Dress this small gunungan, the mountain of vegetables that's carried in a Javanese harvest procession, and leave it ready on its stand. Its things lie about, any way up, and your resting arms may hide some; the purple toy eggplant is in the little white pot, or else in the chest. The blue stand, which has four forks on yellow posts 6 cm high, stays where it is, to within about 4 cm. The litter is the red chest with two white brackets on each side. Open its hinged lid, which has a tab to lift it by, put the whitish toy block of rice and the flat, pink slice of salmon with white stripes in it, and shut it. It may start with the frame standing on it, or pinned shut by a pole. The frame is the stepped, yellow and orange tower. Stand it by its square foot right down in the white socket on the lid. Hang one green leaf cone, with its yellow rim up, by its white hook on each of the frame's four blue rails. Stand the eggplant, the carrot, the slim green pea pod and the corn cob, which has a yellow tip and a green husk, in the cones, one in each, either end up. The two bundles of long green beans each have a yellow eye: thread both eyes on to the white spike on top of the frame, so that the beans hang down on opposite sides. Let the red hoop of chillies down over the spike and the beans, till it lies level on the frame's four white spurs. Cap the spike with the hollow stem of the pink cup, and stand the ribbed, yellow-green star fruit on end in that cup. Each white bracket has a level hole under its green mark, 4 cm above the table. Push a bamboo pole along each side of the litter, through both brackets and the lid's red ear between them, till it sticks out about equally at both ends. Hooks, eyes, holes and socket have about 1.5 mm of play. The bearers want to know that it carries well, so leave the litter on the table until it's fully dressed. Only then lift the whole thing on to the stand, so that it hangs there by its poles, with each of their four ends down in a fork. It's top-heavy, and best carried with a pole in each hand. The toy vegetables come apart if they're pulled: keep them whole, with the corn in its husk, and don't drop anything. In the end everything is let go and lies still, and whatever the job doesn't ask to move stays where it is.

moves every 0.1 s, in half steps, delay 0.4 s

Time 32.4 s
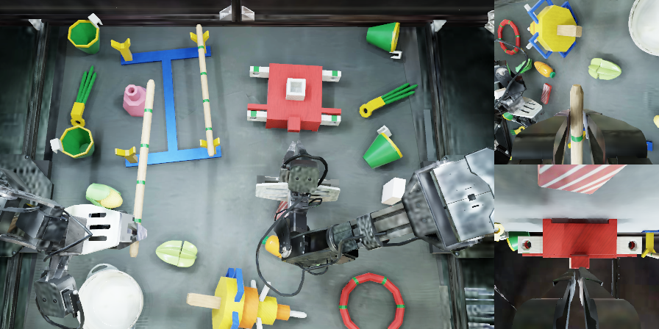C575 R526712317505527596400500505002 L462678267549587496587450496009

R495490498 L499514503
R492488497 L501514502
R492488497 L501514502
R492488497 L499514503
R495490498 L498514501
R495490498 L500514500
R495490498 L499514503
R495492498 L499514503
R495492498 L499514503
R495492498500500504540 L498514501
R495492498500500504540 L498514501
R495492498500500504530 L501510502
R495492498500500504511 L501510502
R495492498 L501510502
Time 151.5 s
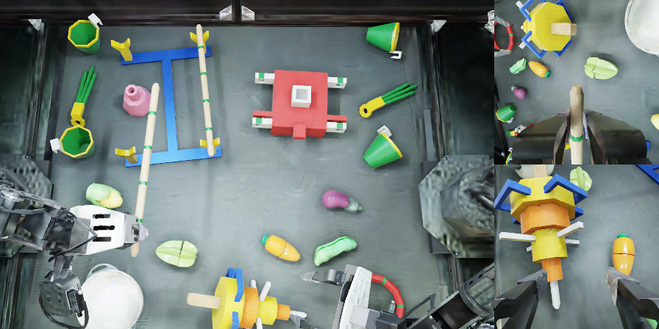C575 R524709242430569518527502596061 L462680267547588497588452496009

R485498489
R485500489501494502500
R483500490501494502500
R482500488501494502500
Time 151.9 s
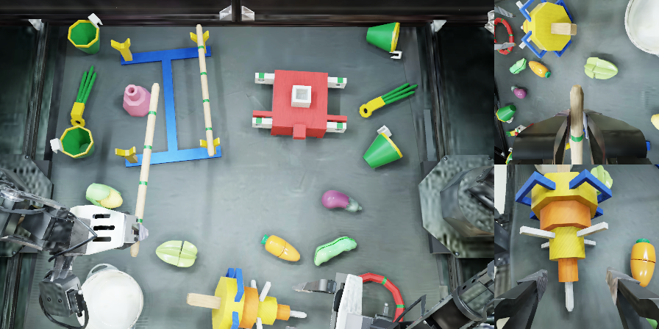C575 R521710239429570513519502598061 L462680267547588497588452496009

R483500490
R485498489498496501500
R489496494
R489494496
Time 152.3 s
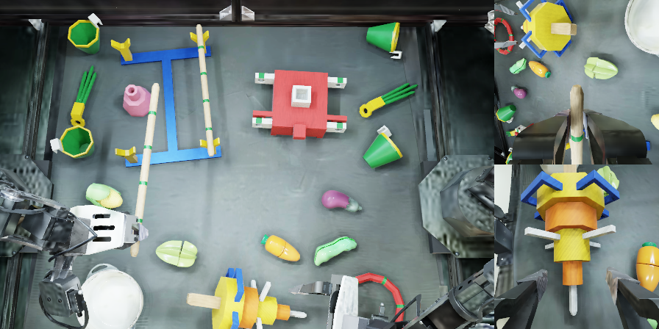C575 R520711237429569511517502599061 L462680267547588497588452496009

R491494495
R492494497
R492494497
R492494497
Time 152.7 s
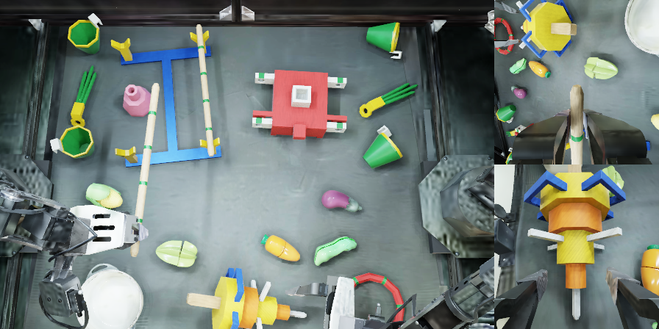C575 R519712237429570510516502599061 L462680267547588497588452496009

R492494497
R492494497
R494496496
R497498497
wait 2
R493504499
R489508500
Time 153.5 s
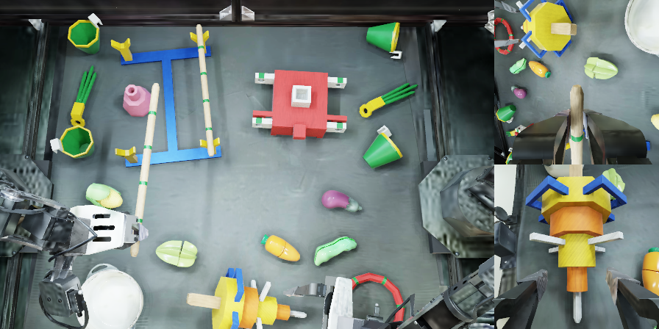C575 R518711236428569509515502599061 L462680267547588497588452496009

R480516504
R474520505
R478520505
R482518503
R486516502
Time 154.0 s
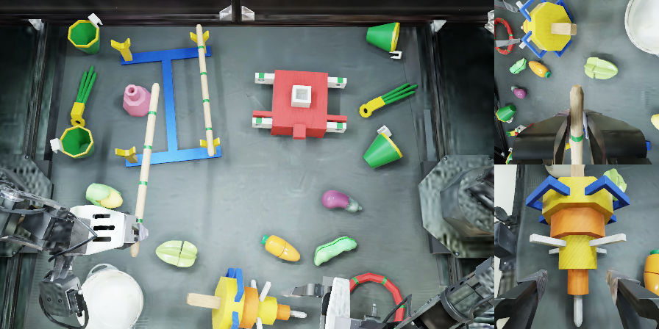C575 R516712236428569509514501599061 L462680267547588497588452496009

R486512502
R487510501
R488508503
R492508501
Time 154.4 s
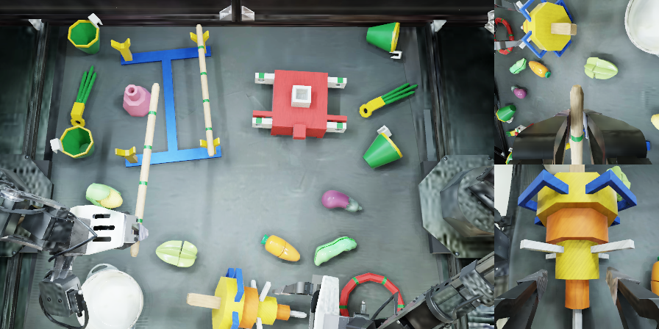C575 R513716237429569509514501599061 L462680267547588497588452496009

R492506501
R492506501
R494506502
R496502502
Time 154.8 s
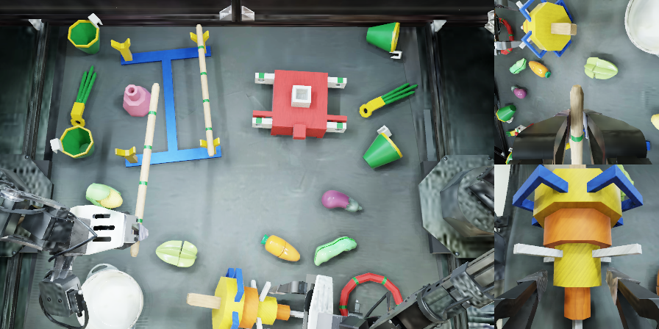C575 R511717237429569509514501599061 L462680267547588497588452496009

hold
hold
hold
hold
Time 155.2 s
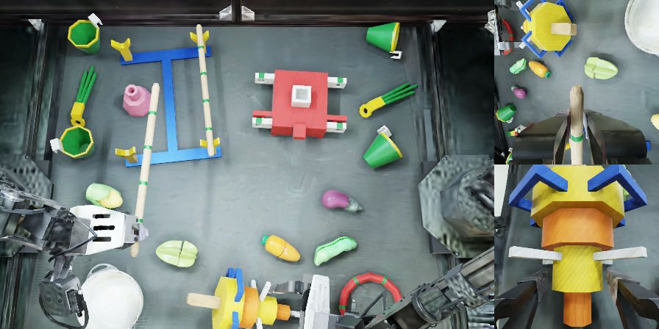C575 R510718238429569509514501599061 L462680267547588497588452496009

hold
R500500500500500500460
R500500500500500500460
R500500500500500500460
R500500500500500500460
R500500500500500500460
hold
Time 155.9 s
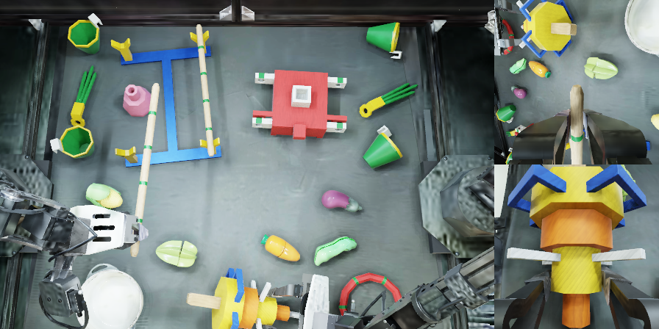C575 R510718237428569509515502599048 L462680267547588497588452496009

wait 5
R500474500
R500450500
R498428501
R496416500
R497440499
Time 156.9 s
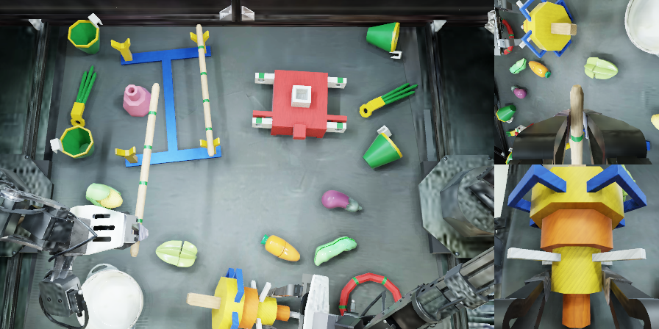C575 R510718238429570510515501599048 L462680267547588497588452496009

R497466499
R499482498
R497484499
R497484497
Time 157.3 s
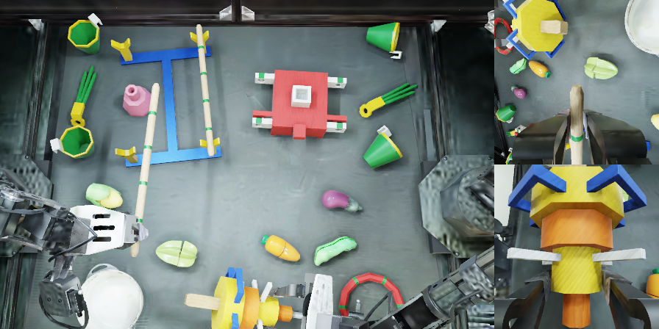C575 R510709238429570510514501599048 L462680267547588497588452496009

R497486497
R497486497
R497484497
R497484497
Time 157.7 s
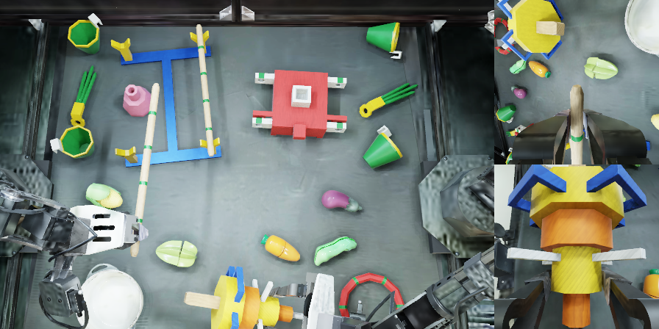C575 R510708238429570510515501599048 L462680267547588497588452496009

R497486497
R497484497
R497484497
R497484497
R497484497
R483472522493510509490
R472462547488522514490
R474468550489524511490
R475470559489526511490
R473464559485526515490
R477470549488522514490
R479470557488524514490
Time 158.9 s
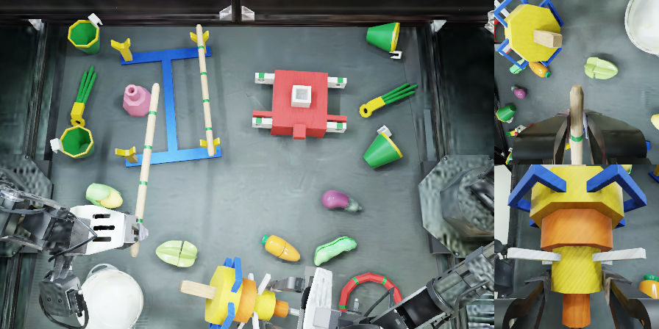C575 R507704244427567514524507597048 L462680267547588497588452496009

R481470563487526514490
R485472552489522511490
R487474560490522513490
R486468563485526515490
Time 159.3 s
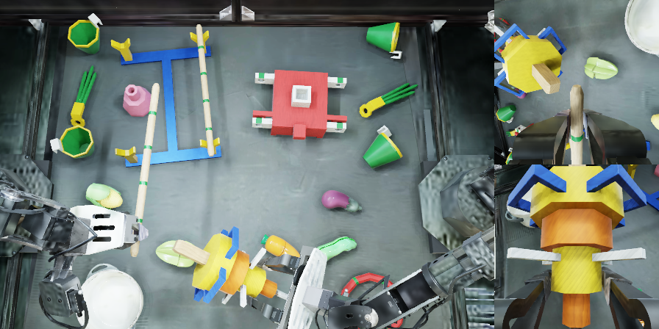C575 R502698252424562519537517591048 L462680267547588497588452496009

R489474550488520514490
R492476558488524514490
R490472563487526516490
R495478550489520511490
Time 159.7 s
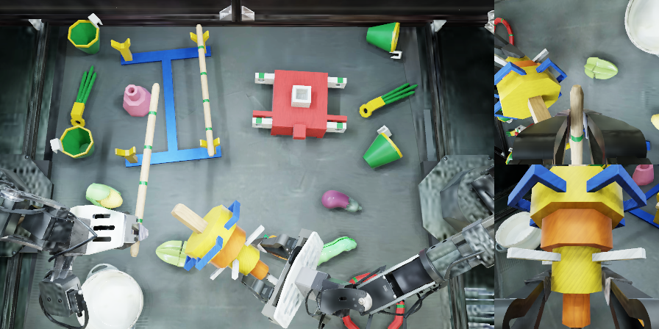C575 R499694261423558525547527584048 L462680267547588497588452496009

R494476557488522514490
R494470561484526518490
R495476550488520514490
R496472556488522514490
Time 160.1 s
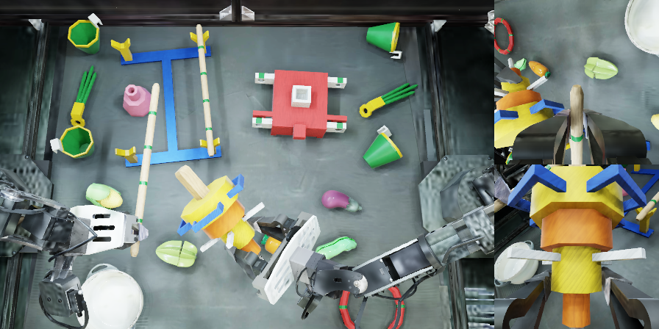C575 R497689271422554532556538574048 L462680267547588497588452496009

R496466561485526520490
R495458570480530524490
R494456577481532526490
R496454576481532526490
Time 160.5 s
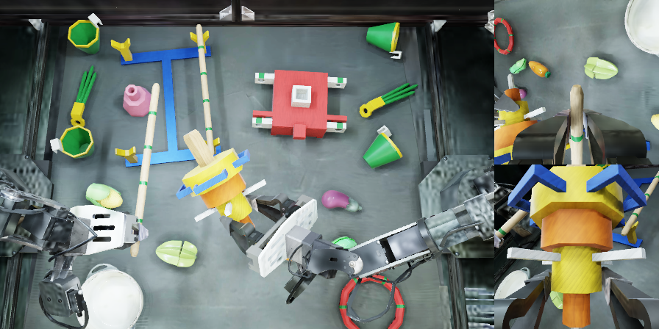C575 R496684281423550539562549561048 L462680267547588497588452496009

R498454571481530528490
R501454569481530528490
R503454568481530528490
R505456567480530528490
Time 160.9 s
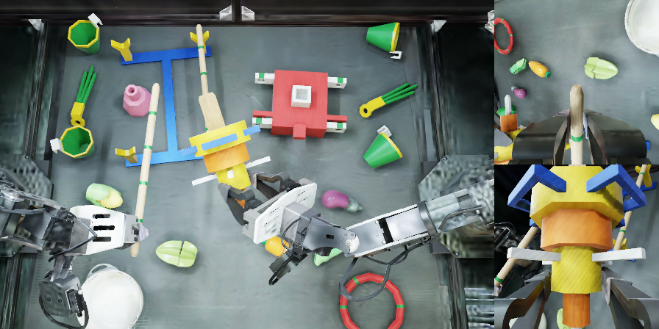C575 R496678294424545548564564541048 L462680267547588497588452496009

R506456565480530530490
R508454564481530532490
R510456559483528531490
R512454558483528531490
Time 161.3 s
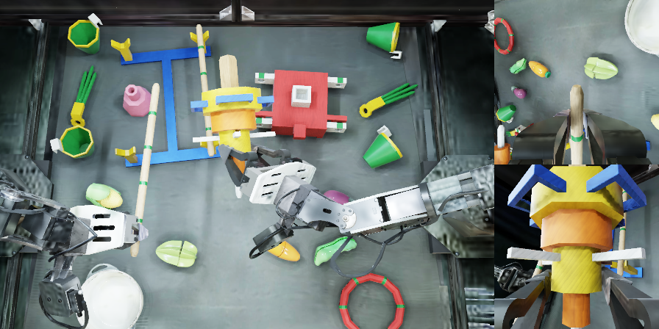C575 R496672306428540556559578520048 L462680267547588497588452496009

R514456557483528531490
R517456554481528532490
R520458552481528532490
R521458550482528534490
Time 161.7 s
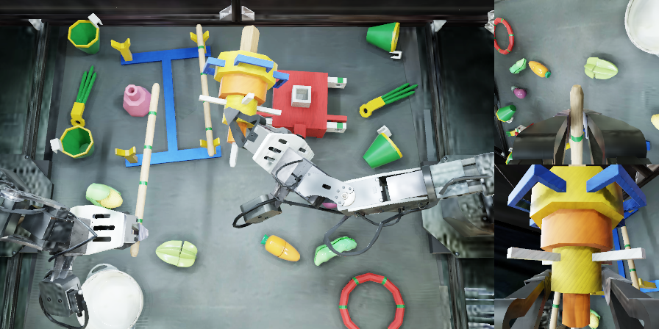C575 R498666317432535565546589501048 L462680267547588497588452496009

R523460544484528533490
R524462540484528533490
R527464538485528535490
R528466534485528535490
